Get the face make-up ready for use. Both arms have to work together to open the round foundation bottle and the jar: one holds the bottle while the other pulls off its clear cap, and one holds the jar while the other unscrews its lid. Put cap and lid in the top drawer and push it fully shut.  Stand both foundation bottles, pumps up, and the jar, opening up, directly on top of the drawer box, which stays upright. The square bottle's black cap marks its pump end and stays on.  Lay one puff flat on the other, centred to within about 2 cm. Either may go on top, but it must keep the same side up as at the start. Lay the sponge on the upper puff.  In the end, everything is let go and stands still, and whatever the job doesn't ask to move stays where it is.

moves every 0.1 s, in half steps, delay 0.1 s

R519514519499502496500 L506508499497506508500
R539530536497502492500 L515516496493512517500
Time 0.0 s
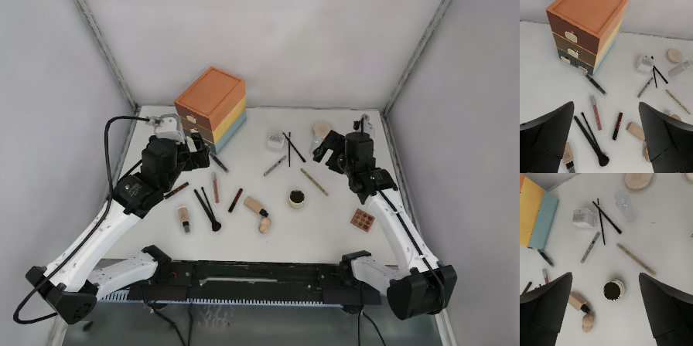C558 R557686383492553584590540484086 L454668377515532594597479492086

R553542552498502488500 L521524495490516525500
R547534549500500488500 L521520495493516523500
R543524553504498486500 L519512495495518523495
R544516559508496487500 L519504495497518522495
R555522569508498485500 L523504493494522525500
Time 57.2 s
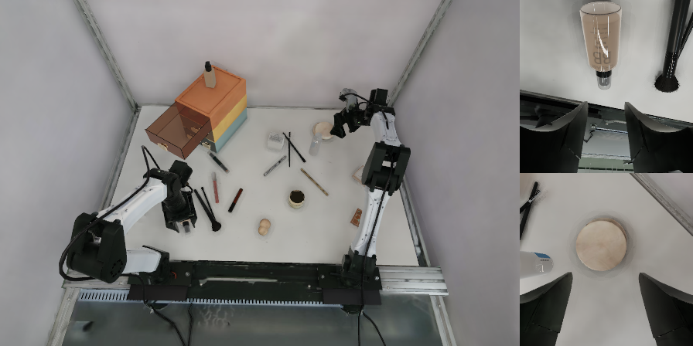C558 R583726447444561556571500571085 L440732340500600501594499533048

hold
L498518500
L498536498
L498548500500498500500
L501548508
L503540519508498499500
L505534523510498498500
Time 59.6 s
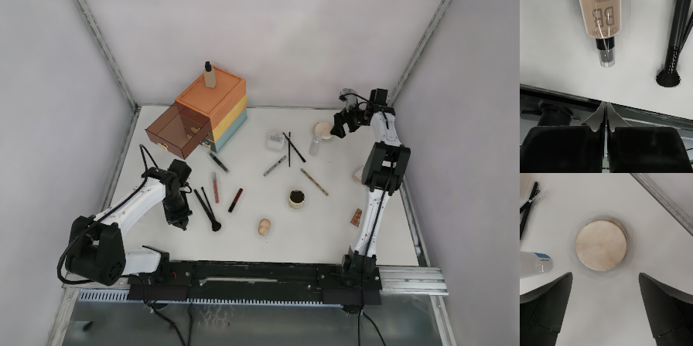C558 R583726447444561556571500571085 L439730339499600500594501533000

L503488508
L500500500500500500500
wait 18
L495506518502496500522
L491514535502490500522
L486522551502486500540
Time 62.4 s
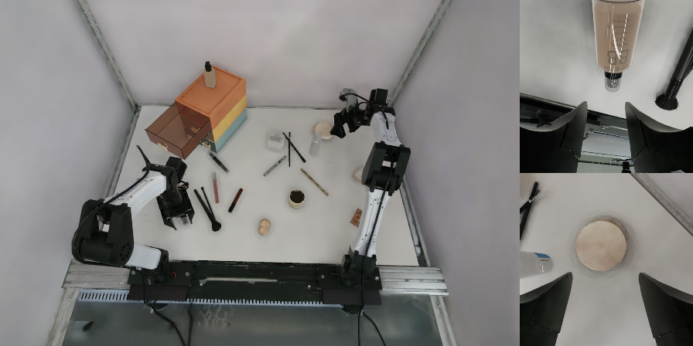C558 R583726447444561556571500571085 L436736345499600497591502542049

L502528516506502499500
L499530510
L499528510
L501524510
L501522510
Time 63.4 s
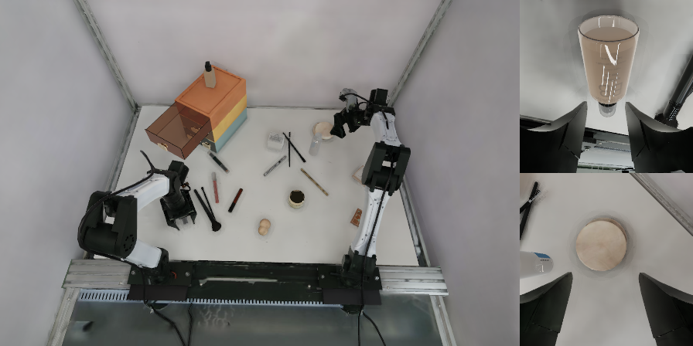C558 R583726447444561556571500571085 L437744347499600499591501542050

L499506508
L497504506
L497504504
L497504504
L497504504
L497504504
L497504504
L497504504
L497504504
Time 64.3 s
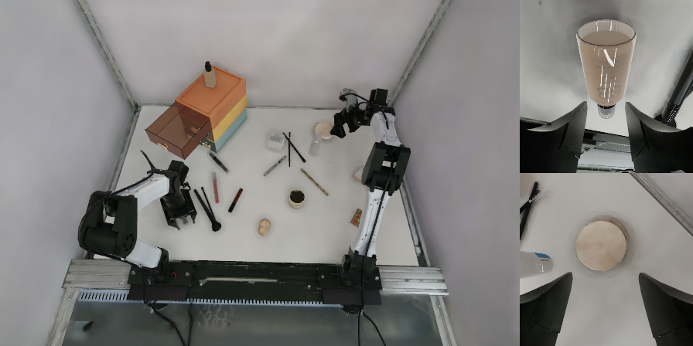C558 R583726447444561556571500571085 L437744347499600500591500542050

L500504502
hold
hold
hold
L500502498500500500460
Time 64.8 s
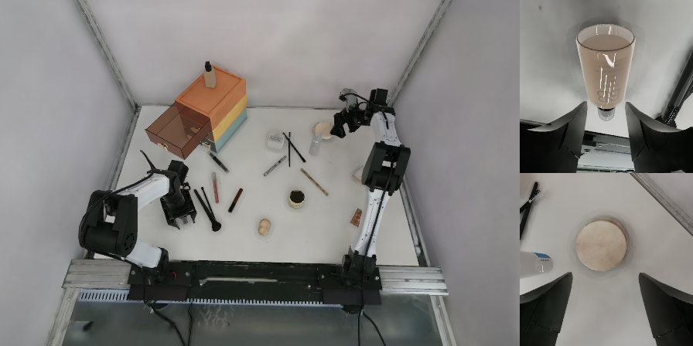C558 R583726447444561556571500571085 L437744348499600501591500542050

L500502498500500500460
L500502498500500500461
L500500500500500500480
L500500500500500500480
L500502500500500500480
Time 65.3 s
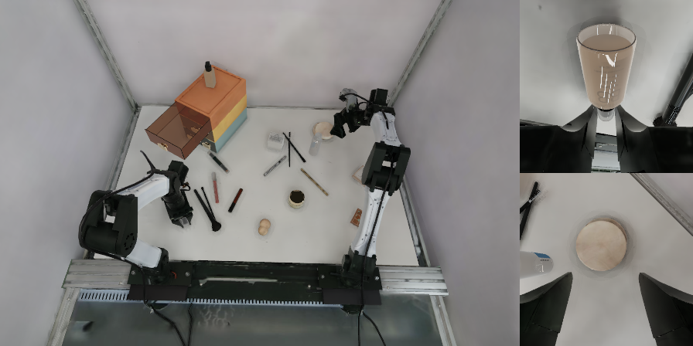C558 R583726447444561556571500571085 L437744348499600501591500542021

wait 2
L500486500
L500472500
L500452500
L502432502
L503410508
L502400510
L502422502
L501448494
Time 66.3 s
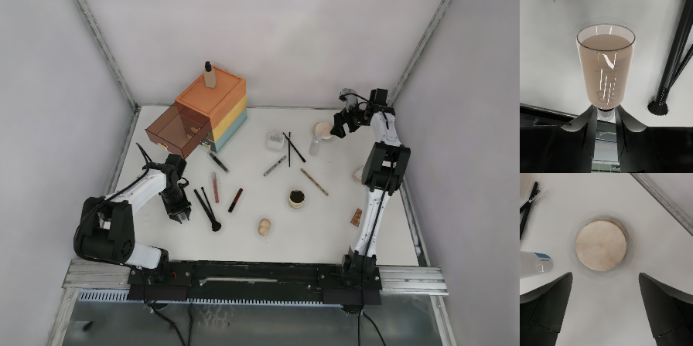C558 R583726447444561556571500571085 L437735349500600502591500542021

L499470490
L501478496
L502478502
L503478507
L503478507
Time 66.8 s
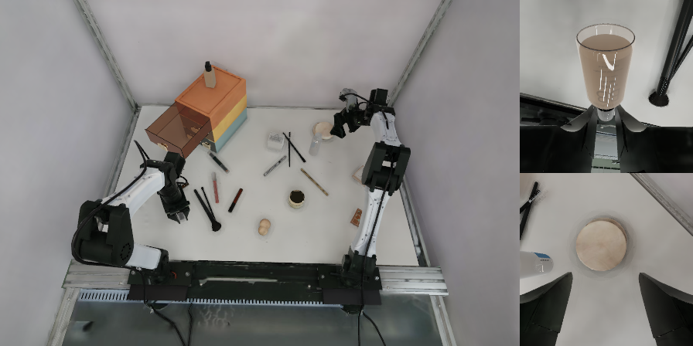C558 R583726447444561556571500571085 L436732347499600499591501542021

L503478508
L503478508
L503478508
L503478508
L503478508
L503480508
L503484508
L501492504
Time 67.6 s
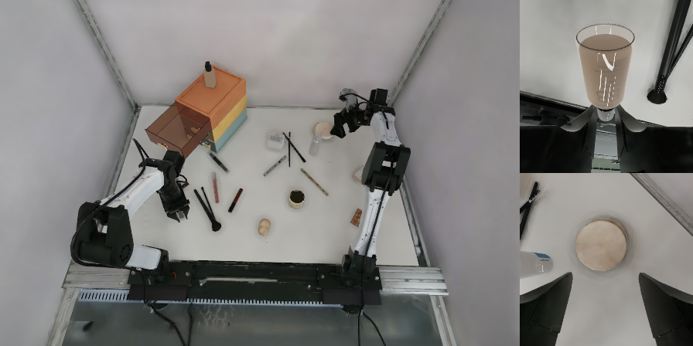C558 R583726447444561556571500571085 L436730348499600500591500542021

hold
hold
hold
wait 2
R492488475510496501500 L515476496499500492490
R484478447518492503500 L529448492499498482490
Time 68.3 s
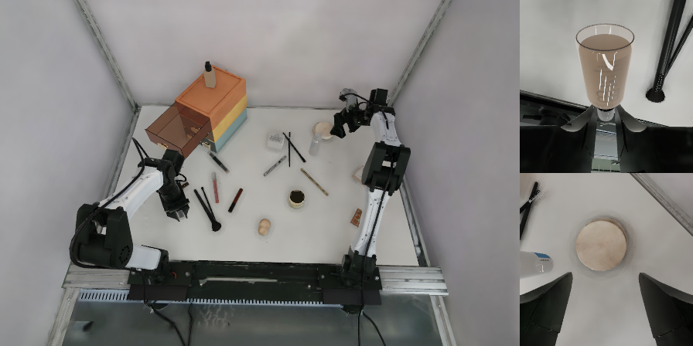C558 R583726447444561556571500571085 L436729348499600501591500542021

R475464425527488506500 L542424488500498474490
R484436459536488503500 L539436485500496476490
R487412476548488503500 L542436478496496473490
R490416474550486503500 L545436472490496470490
R482436445546484507500 L552422475489498466490
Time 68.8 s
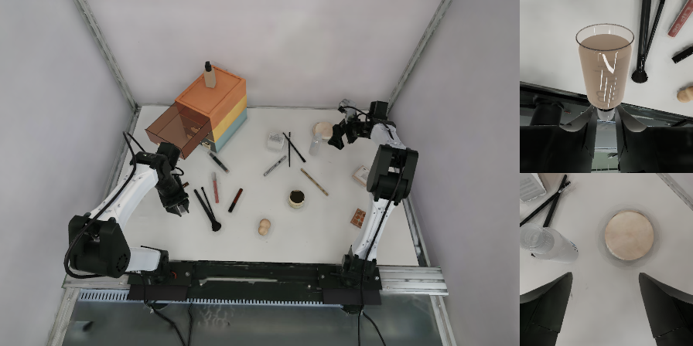C558 R579725433440556557568497574085 L440718348509600504590490542021

R485446461536486505500 L545436482492498471490
R483440467540484506500 L547434483491498468490
R476434468542484506500 L551432481489498466490
R467440447541482508500 L559418484487498462490
R477446462534484505500 L548438489491496468490
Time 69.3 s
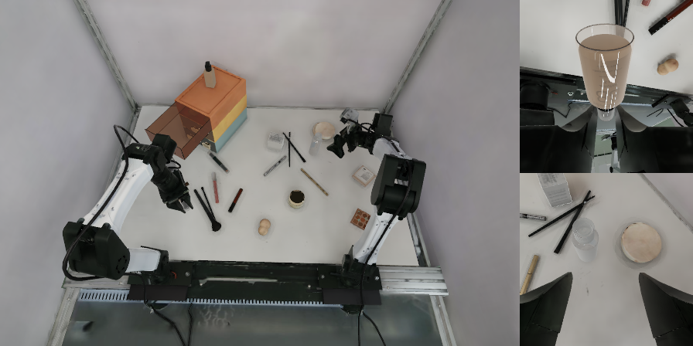C558 R575719423434544561563488577085 L447706346524597502587477543021

R474438468538484506493 L554440490485498465490
R471438465540482506493 L560442491481498463490
R465448448537480508495 L565432497482500459490
R457440447539478510500 L576426507482500455490
R452430453543476510500 L584428508481502453490
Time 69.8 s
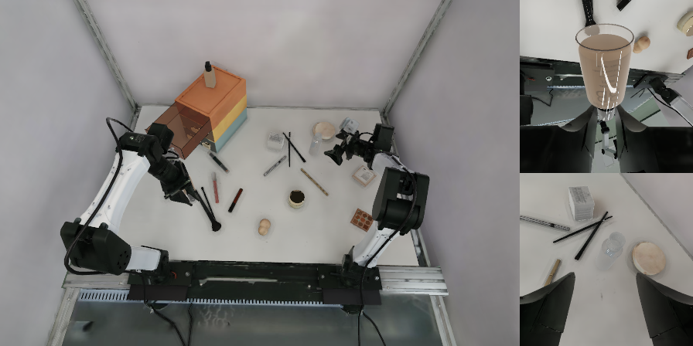C558 R568712413427530561556477579079 L454693347540592500582464544021

R454436455539476510500 L582436508478502454490
R448438454537476510493 L587440513476504454490
R444440455537474510493 L592442518477504452490
R444446455533476509495 L590446519478504454490
R436448456533474509500 L595450524477504452490
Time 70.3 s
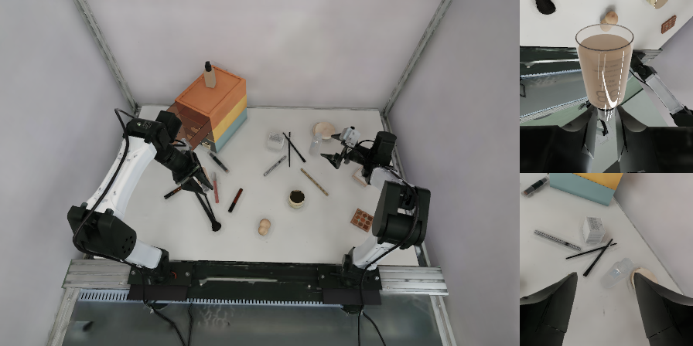C558 R562704406420515558550464579073 L465684350556583493575453545021

R436448456533474507500 L599452531479504452490
R436450456531474507500 L602452537479504452490
R434452454531474507494 L605456540481506453490
R434452454531476507494 L607458542479506450490
R432456452531476507500 L607458542479506450490
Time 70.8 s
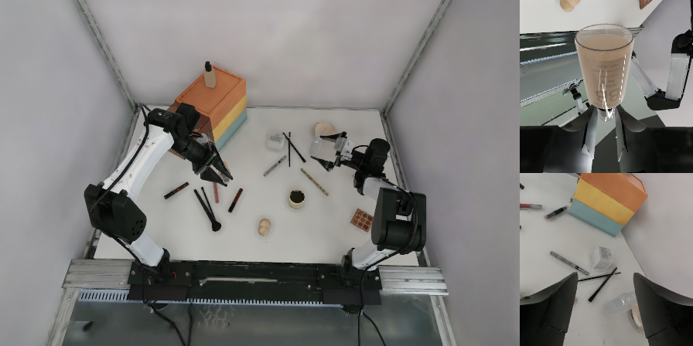C558 R551696398411502546539451578071 L480679355570569482567445549021

R431458449531478507500 L609460544479508450490
R429458447531478507500 L607460544479508452490
R427462445531480507500 L607460542479510452490
R449472460521486505500 L580464530482508459490
R451476460519488507500 L550466516487506468490
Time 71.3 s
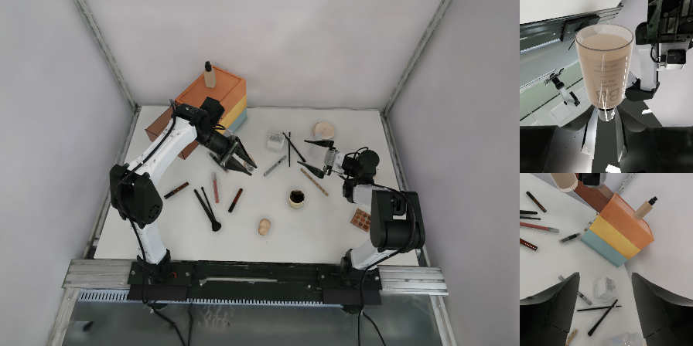C558 R536690387404492528527437573067 L499677363581552472558438553021

R450480458519490507500 L525468506490504474490
R439482449519488507500 L514468502493504479490
R449486460515492506500 L512472502495504481490
R459482478513498506500 L512476502497504481490
R466482495509506507500 L510478499494504483490
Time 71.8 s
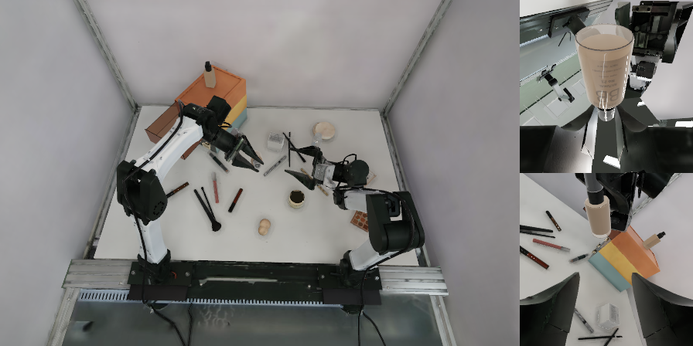C558 R525687377402488514518429568067 L503675364583547471555437555021

R465488501505506507500 L510480499494504483490
R469492504503508507500 L510480499494504483490
R478498511499510506500 L510480499494504483490
R482500513497512504500 L510480499494504483490
R484500514497512504500 L510480499494504483490
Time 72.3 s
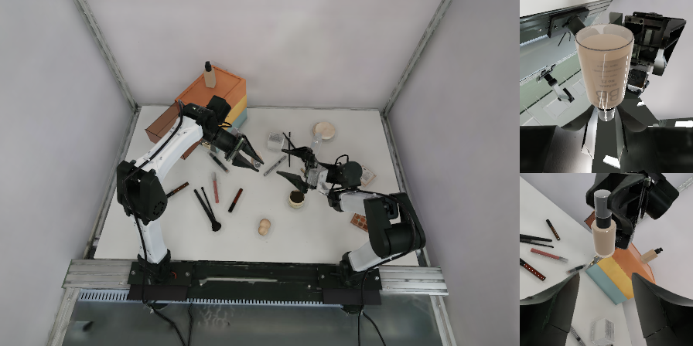C558 R518684374401486509517424563067 L503675365583547471555437555021

R484500514497510504500 L510480499494504483490
R486500514497510504500 L508482499496504485490
R486502516495510503500 L506488499496504487490
R491502517495510503500 L504494499495504491490
R495502518495512503500 L504498499495502495490
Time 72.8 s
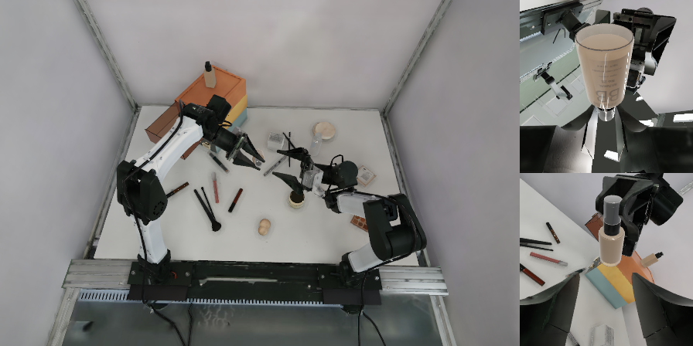C558 R515684373401486508516424562067 L504673365585542470552434555021

R499500520495512503500
R501500518495512503500
R501500518495510503500
R502498516495510503500
R502498516495510503500
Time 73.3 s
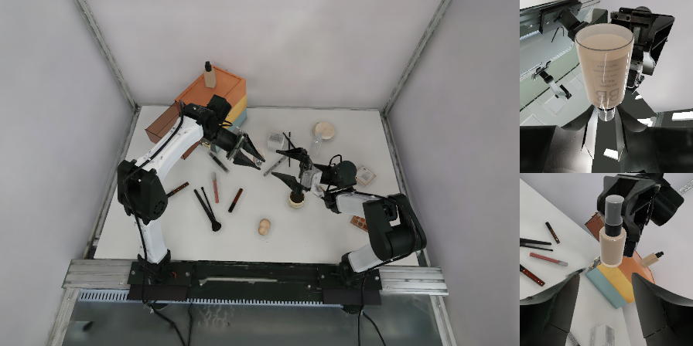C558 R514684373401486509517424562067 L504673365586541469551434555021

R502498516495510503500
R502498516495510503500
R502498516495510503500
R500498514495508503500
R501498510498506502500
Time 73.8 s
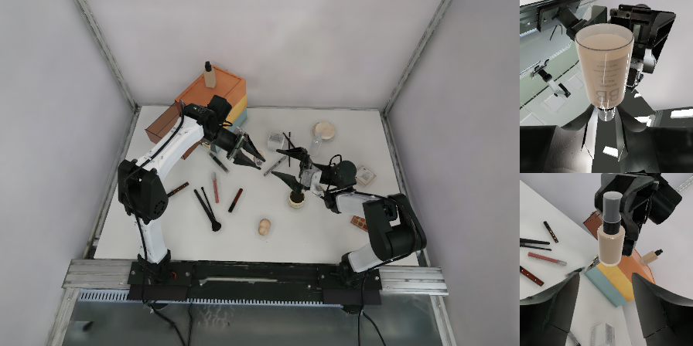C558 R515684374402485511519425563067 L504673365586540469551434556021

R499498506
hold
hold
hold
hold
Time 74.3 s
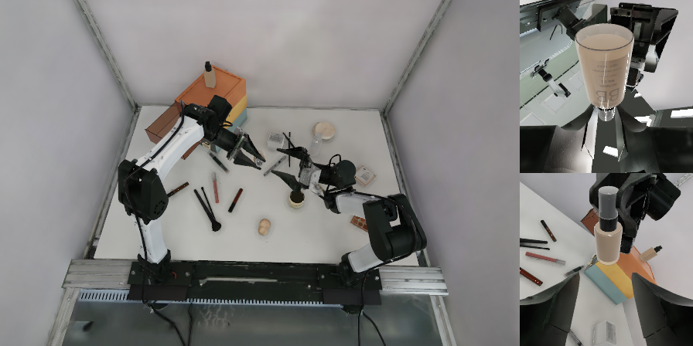C558 R515684375402485513520426564067 L504673365586540468551434555021

R479492505
R458488508
R448486511
R449486517
R461494520
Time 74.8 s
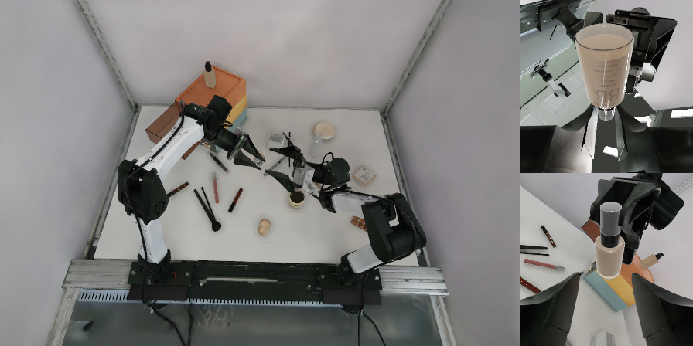C558 R508682374402484511519425563067 L504673365586540468551434555021

R467500521
R471504520
R473508520
R477510519
R479508517
